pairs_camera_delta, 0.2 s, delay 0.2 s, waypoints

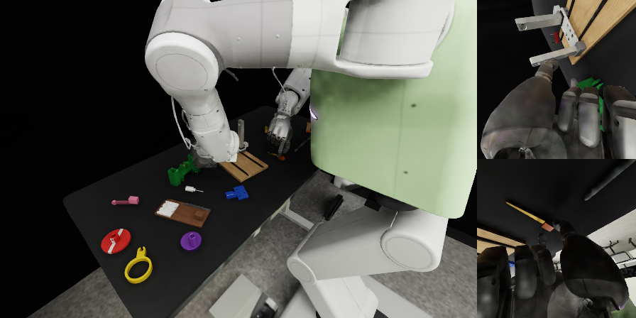R 189 -25 968, 3 85 53, 67 -41 62, 32, tips -47 -75 198, -44 -116 198, -24 -79 96, -4 -83 91, 16 -88 80. L -100 -33 843, 31 1 95, -81 53 26, 48, tips -48 67 199, -48 125 199, -25 76 99, -5 79 94, 14 82 85. Camera 564, 0 -82 -57

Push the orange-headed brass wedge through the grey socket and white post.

R: position x=-1 y=+5 z=+3 rotation rx=-0.5 ry=+0.2 rz=-0.4 grip=+2 thumb thumb_x=+0 thumb_y=-1 thumb_z=+0 index index_x=+0 index_y=+1 index_z=+0 | L: position x=+0 y=+0 z=+0 grip=-1 thumb thumb_x=+0 thumb_y=+0 thumb_z=+0 index index_x=+0 index_y=+0 index_z=+0
